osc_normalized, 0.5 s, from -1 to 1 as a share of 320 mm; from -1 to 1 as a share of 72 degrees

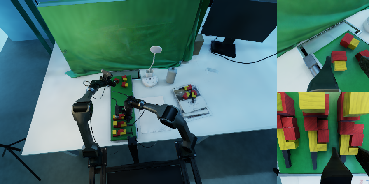R 239 83 50, -1 17 -99, 100 -1 -1, 43. L 546 179 101, 65 -47 -60, -59 -81 0, 61. Camera -173 15 1040, 53 -3 -85, -8 -100 -2

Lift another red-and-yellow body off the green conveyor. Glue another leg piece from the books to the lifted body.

[0.000, 0.000, 0.001, 0.000, 0.000, 0.000, 0.17, 0.000, 0.000, 0.000, 0.000, 0.000, 0.000, -0.24]
